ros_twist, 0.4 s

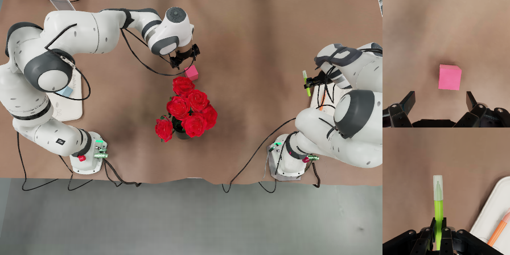R 301 -612 117, 6 17 -98, 15 -98 -16, 13. L 400 17 154, 4 -8 -100, 49 -87 9, 89. Camera -158 -11 1122, 23 0 -97, 1 -100 0

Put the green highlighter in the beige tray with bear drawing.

right_twist: {linear: {x: -0.037, y: -0.116, z: -0.012}, angular: {x: -0.10, y: 0.07, z: -0.29}}
right_gripper: {position: 0.000}
left_twist: {linear: {x: -0.008, y: -0.008, z: -0.013}, angular: {x: 0.05, y: 0.03, z: -0.07}}
left_gripper: {position: 0.089}
